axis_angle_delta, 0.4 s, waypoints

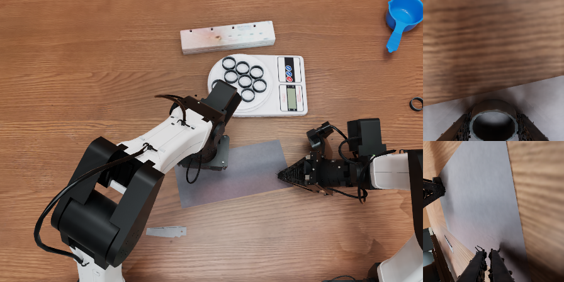R 251 -97 15, 12 84 -53, -8 -53 -85, 0. L 285 67 18, 1 -1 -100, -10 -99 1, 30. Camera 21 46 901, 33 1 -94, -2 -100 -1

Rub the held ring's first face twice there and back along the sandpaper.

right position: -0.7 -1.8 -2.3; rotation: -0.89 0.32 -0.32 5.5
left position: -0.5 -3.0 -0.1; rotation: -0.99 0.12 0.03 2.0; gripper: 0.0
